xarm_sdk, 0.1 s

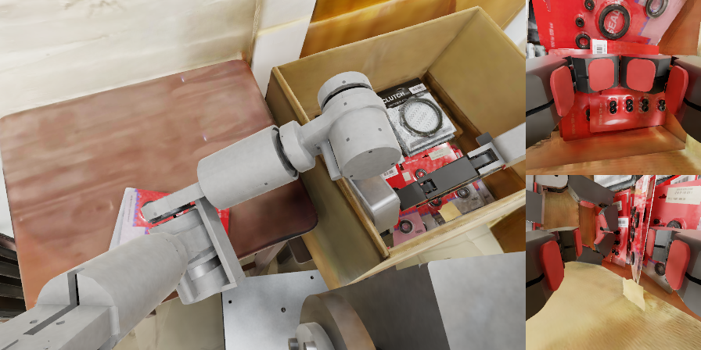R 261 -134 -48, -21 71 -67, 20 -64 -74, 106. L 238 -61 -140, -15 -37 -92, -94 -24 25, 0. Camera 72 266 622, 36 -14 -92, -11 -99 11
right.set_servo_cartesian([261.0, -134.2, -47.6, -132.4, -0.4, 16.5])
right.set_gripper_position(850)
left.set_servo_cartesian([238.3, -60.8, -139.9, 164.9, -17.9, -70.8])
left.set_gripper_position(0)

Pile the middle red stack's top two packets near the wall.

right.set_servo_cartesian([261.9, -137.9, -50.8, -132.4, 0.1, 16.5])
right.set_gripper_position(846)
left.set_servo_cartesian([238.4, -60.7, -139.9, 164.9, -17.9, -70.8])
